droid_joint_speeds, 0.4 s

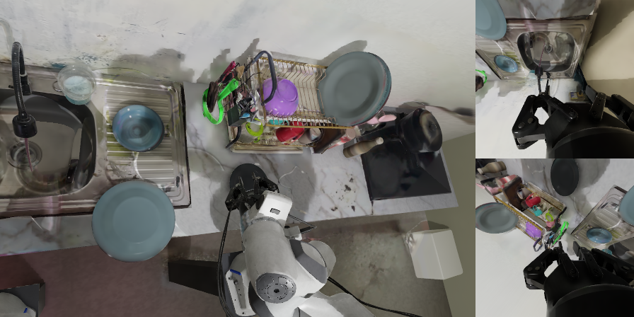R joints 32 -61 24 -160 -29 116 32, 283 -212 393, 69 -30 -66, -18 81 -56, 32. L joints 1 -64 8 -160 4 126 5, 348 440 396, 49 0 -87, 1 100 1, 87. Camera 150 200 1100, 23 -47 -85, -12 -88 45

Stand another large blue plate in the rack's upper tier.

[0.09, 0.06, 0.42, -0.07, 0.02, 0.01, 0.21, 0.62, 0.00, 0.00, 0.00, 0.00, 0.00, 0.00, 0.00, 0.00]
